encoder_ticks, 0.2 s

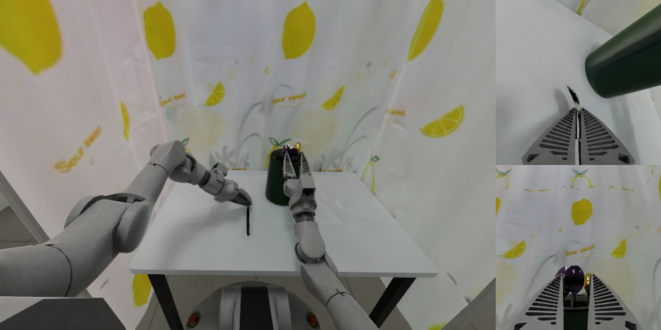R joints -81 3 -9 -69 -8 40 -13, 435 -152 241, 92 -1 40, -1 -100 0, 46. L joints 40 9 10 -55 -32 76 -20, 407 18 34, 30 -65 -70, -21 -76 61, 5. Base. Camera -238 25 592, 86 0 -50, 0 -100 0
1130,2081,1948,1264,1960,2505,1903,46,2503,2145,2157,1428,1681,2911,1816,5,0,0,2048

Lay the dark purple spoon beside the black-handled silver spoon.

1136,2081,1948,1271,1961,2506,1903,48,2489,2149,2167,1460,1678,2899,1808,2,0,0,2048
